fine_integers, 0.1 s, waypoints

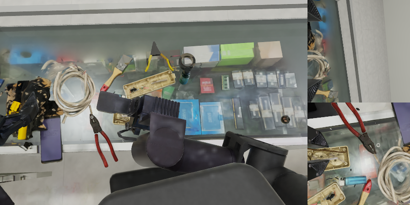R 295 67 63, 10 30 -95, 95 -32 0, 24. L 383 333 236, 80 -21 -56, -27 -96 -3, 103. Camera 155 13 867, 22 -3 -97, -14 -99 0
29488,6733,6323,-23729,-17130,-3944,2385,38324,33310,23601,26645,-3968,14147,10300

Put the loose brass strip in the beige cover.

29169,6784,5856,-23916,-16812,-4088,2455,38324,33310,23602,26645,-3968,14147,10300
